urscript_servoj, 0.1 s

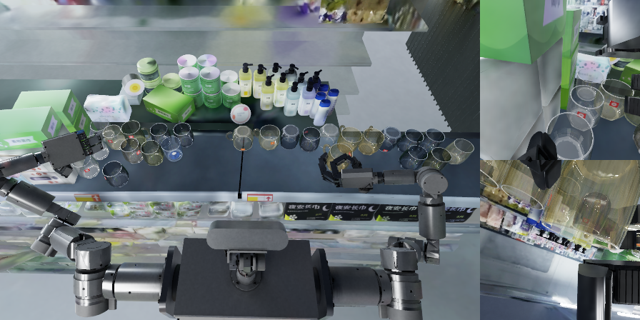R joints -66 55 -86 112 104 -89 39, 480 -368 109, 99 1 -15, -2 -98 -18, 79, tips -59 -48 146, -86 -145 147, -55 -152 142, -6 -90 63. L joints -126 -39 -145 71 -88 -125 -69, 469 636 164, 44 53 -73, 83 -55 9, 104, tips -59 58 143, -83 172 130, -64 203 126, -11 105 33. Camera -160 7 1013, 57 2 -82, 2 -100 -1
servoj([-1.1546, 0.9547, -1.4926, 1.9463, 1.8161, -1.5578, 0.6767]) # right
rq_move(92) # right
set_thumb([-0.059, -0.048, 0.146]) # right
set_index([-0.086, -0.145, 0.147]) # right
set_middle([-0.055, -0.152, 0.142]) # right
set_ring([-0.006, -0.090, 0.063]) # right
servoj([-2.2060, -0.6804, -2.5303, 1.2329, -1.5367, -2.1807, -1.2053]) # left
rq_move(49) # left
set_thumb([-0.059, 0.058, 0.143]) # left
set_index([-0.083, 0.172, 0.130]) # left
set_middle([-0.064, 0.203, 0.126]) # left
set_ring([-0.011, 0.105, 0.033]) # left

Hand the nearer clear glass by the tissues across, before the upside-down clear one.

servoj([-1.1266, 0.8398, -1.4211, 1.7067, 1.9587, -1.6896, 0.5129]) # right
rq_move(200) # right
set_thumb([-0.059, -0.048, 0.147]) # right
set_ring([-0.006, -0.090, 0.064]) # right
servoj([-2.1184, -0.6212, -2.5226, 1.1883, -1.6170, -2.1468, -1.1679]) # left
rq_move(46) # left
set_thumb([-0.059, 0.059, 0.143]) # left
set_middle([-0.063, 0.202, 0.126]) # left
set_ring([-0.011, 0.105, 0.032]) # left
